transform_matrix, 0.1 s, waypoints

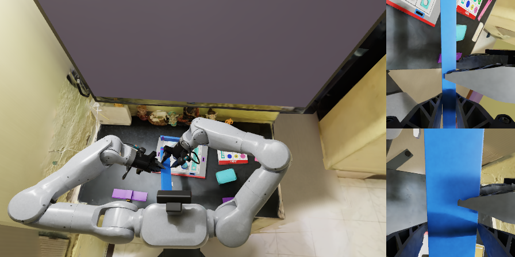R 266 59 273, -35 61 -71, 13 78 61, 50. L 234 71 287, -13 -78 -61, 36 -61 71, 12. Camera -88 -43 1285, 48 -2 -88, 1 -100 2
right matrix: -0.928 0.130 -0.350 0.266 -0.122 0.780 0.614 0.059 0.352 0.613 -0.707 0.273; gripper: 0.050
left matrix: 0.924 0.360 -0.127 0.234 0.129 -0.607 -0.784 0.071 -0.359 0.708 -0.608 0.287; gripper: 0.012

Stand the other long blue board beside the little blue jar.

right matrix: -0.925 0.134 -0.355 0.266 -0.123 0.780 0.614 0.058 0.359 0.612 -0.705 0.272; gripper: 0.061
left matrix: 0.927 0.352 -0.130 0.233 0.123 -0.612 -0.782 0.071 -0.354 0.709 -0.610 0.287; gripper: 0.000
